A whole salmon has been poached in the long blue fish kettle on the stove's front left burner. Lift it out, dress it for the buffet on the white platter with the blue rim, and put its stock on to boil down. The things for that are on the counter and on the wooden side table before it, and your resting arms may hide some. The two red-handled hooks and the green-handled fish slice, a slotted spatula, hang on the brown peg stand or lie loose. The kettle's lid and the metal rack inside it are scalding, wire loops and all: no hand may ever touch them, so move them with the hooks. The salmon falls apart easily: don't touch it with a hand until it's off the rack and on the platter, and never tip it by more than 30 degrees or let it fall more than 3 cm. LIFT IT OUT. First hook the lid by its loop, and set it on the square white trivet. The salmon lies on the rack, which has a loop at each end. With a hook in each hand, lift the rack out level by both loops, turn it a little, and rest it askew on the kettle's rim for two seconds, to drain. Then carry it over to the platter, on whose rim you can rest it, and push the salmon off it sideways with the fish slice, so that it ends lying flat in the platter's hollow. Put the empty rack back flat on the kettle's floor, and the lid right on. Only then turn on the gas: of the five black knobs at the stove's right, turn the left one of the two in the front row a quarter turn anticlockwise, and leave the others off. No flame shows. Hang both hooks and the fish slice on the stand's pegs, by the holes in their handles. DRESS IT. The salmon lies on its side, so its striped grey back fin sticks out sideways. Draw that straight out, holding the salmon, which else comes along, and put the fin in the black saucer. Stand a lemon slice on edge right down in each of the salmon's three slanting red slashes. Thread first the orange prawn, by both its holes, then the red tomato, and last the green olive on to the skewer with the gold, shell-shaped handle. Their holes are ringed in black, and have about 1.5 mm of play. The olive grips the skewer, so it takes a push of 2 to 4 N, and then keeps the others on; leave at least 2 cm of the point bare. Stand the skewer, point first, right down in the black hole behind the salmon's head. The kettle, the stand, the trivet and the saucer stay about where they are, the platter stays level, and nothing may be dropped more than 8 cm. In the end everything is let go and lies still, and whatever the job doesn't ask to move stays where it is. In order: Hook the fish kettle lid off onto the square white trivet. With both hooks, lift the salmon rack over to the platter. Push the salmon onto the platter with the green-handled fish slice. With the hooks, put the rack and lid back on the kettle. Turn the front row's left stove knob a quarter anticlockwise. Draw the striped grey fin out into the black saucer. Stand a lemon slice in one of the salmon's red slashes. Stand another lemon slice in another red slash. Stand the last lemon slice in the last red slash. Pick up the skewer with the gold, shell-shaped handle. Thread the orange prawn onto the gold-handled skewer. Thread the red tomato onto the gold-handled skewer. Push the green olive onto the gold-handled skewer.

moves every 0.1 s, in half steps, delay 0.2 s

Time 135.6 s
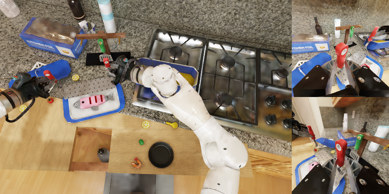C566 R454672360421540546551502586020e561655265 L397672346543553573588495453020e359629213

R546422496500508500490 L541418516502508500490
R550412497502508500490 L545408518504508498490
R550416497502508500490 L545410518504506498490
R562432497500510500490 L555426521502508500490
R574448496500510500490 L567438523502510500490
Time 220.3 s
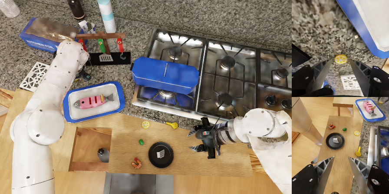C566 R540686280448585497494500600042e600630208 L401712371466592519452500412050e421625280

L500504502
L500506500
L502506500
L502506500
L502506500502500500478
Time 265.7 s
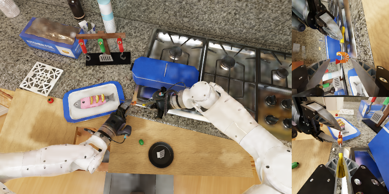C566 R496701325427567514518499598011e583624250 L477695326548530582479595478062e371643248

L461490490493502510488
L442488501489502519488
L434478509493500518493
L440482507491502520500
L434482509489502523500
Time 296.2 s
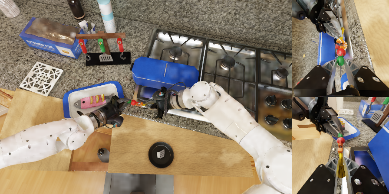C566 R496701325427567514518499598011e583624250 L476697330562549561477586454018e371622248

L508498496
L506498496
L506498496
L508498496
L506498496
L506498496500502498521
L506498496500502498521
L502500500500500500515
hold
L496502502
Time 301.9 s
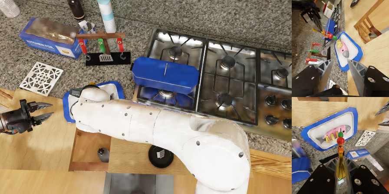C566 R438670332470577557407464500011e529590260 L395686316572550548485579440038e360644204

R456484506527476481490
R456484506527476481490
R456488504525476481490 Le502512500
R458486506525480483490e466504496 Le502514500
R474490503515488489490e482508501 L498496502
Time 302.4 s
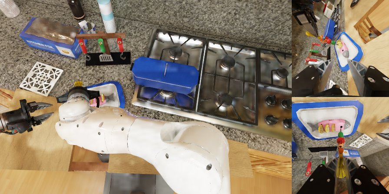C566 R427667333469568567405484473011e518587257 L395686316573550547485578440038e360644204

R482508501508492494490
R486516503508492494490
R488520501508494494490
R490516501506496496490
R494510500e501514512
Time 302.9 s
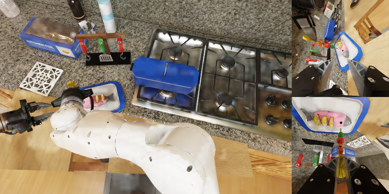C566 R421667334468562571408496462011e512589257 L395686316573550547485579440038e360645204

R498508502e507516516
R498510502
R498514500
R498514500
R500510500 Le502512500
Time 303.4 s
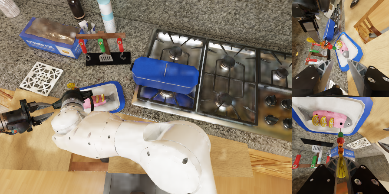C566 R420670334468562572408498460011e512591259 L395686316573550547485579440038e360646204

R498504498 Le502512500
Re506508508
Re506508508
hold
hold
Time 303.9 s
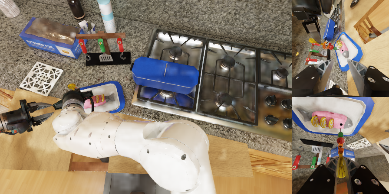C566 R420672334468562572408498461011e512592260 L395686316572550548485579440038e360647204

hold
hold
hold
R498504496500498498490
R496506492498500496490
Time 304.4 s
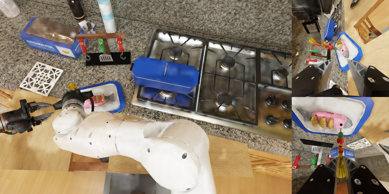C566 R420672334468562572408498460011e512593260 L395686316573550547485579440038e360647204

R498510494
R498508498
R500508502
R500510502e507516514
R502508502e509518516
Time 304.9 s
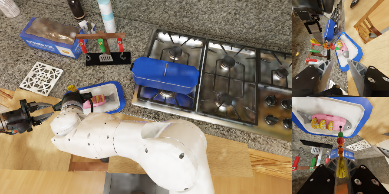C566 R419674332469563571408500460011e511593260 L395686316573550547485579440038e360647204

R500508502
R500508500
R500508500
R500512502
R500514500
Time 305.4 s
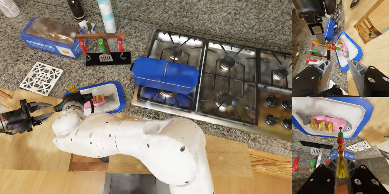C566 R419676333469563571408500460011e512596262 L395686316573550547485579440039e360647204

R500514500e507518514
R500512500e507520516
R500514500
R500510500
R500510500
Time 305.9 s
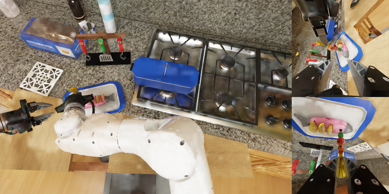C566 R420679333469563571408500460011e512599264 L395686316573550547485579440039e360647204

R500508500
R500508500
R500508502e507516512
R500508500e509518512
R502508500
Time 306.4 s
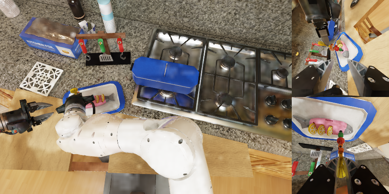C566 R419681333469563572408500460011e512600265 L395686316573550547485579440039e360647204

R500508500
R500500500
hold
hold
hold
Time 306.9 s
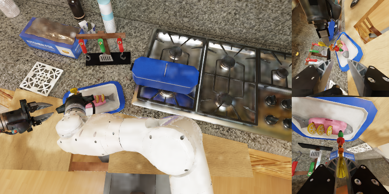C566 R419681333469562572408500460011e512602266 L395686316573550547485579440039e360647204

hold
R500500500500500500540
R500500500500500500540
R500500500502500500531
R500500500502500500511
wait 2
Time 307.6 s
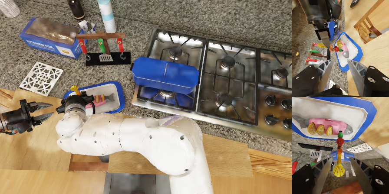C566 R419681333469562572408499460050e512602266 L395686316573550547485579440039e360647204

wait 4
R505494490
R509490480
R514484465
R518480453
R517482451
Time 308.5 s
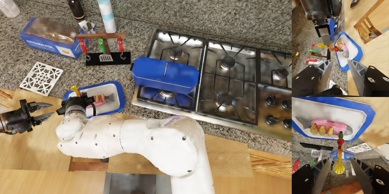C566 R421679330469562572408500460050e514600265 L395686316573550547485579440039e360647204

R514486457e524490499
R512490465e520496501
R509492472
R505496482
R505494488
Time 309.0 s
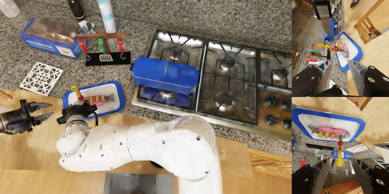C566 R425675320469562572408500460050e519597264 L395686316573550547485579440039e360647204

R507494488
R505494486
R505496486
R505496486
R505496486
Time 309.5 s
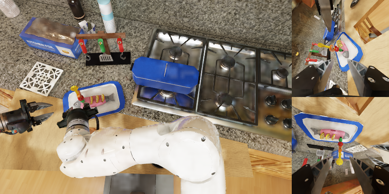C566 R426674317469562572408500460050e520595264 L395686316573550547485579440039e360647204

R503496490
R502498496
hold
hold
hold
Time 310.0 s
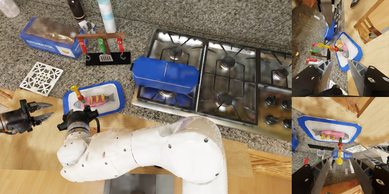C566 R427674315469562572408500460050e521594263 L395686316573550547485579440039e360647204

hold
hold
hold
hold
hold
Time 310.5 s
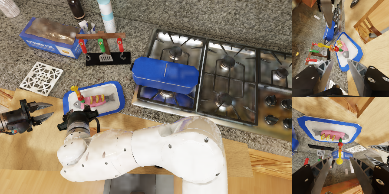C566 R427674315469562572408500460050e521594263 L395686316573550547485579440039e360647204

hold
hold
hold
hold
hold
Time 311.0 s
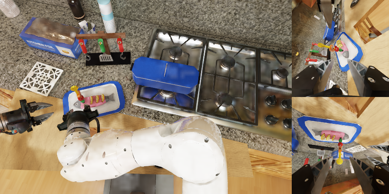C566 R427674315469562572408500460050e521594263 L395686316573550547485579440039e360647204

done
